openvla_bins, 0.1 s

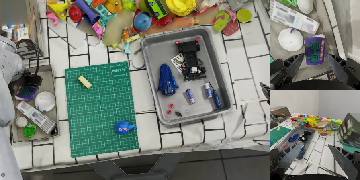R 379 -33 829, -40 -54 74, 88 -46 14, 78. L -353 -26 1013, 0 25 97, -97 -24 6, 64. Camera 997, 0 -25 -97

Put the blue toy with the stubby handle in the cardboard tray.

128 128 128 128 128 128 255 128 128 125 128 128 128 207
